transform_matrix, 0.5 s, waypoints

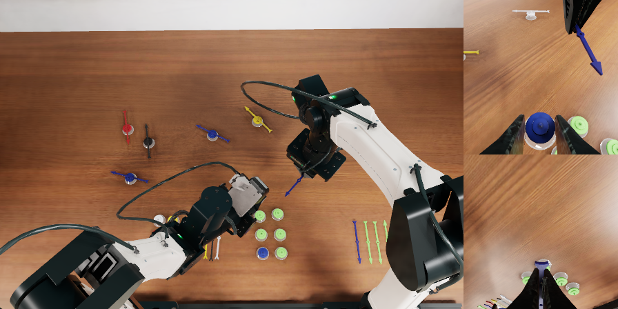R 296 -126 105, -8 6 -99, -67 -74 1, 3. L 252 -20 79, 56 -67 -49, -77 -64 1, 24. Camera 9 28 897, 38 1 -92, 0 -100 -1
right matrix: 0.738 -0.670 -0.079 0.296 -0.667 -0.743 0.062 -0.126 -0.100 0.007 -0.995 0.105; gripper: 0.003
left matrix: 0.321 -0.767 0.555 0.252 -0.375 -0.641 -0.669 -0.020 0.870 0.007 -0.493 0.079; gripper: 0.024

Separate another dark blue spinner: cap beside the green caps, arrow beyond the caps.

right matrix: 0.922 -0.376 -0.097 0.242 -0.376 -0.927 0.020 -0.181 -0.097 0.018 -0.995 0.075; gripper: 0.000
left matrix: 0.310 -0.812 0.494 0.232 -0.424 -0.583 -0.693 0.000 0.851 0.005 -0.525 0.066; gripper: 0.000
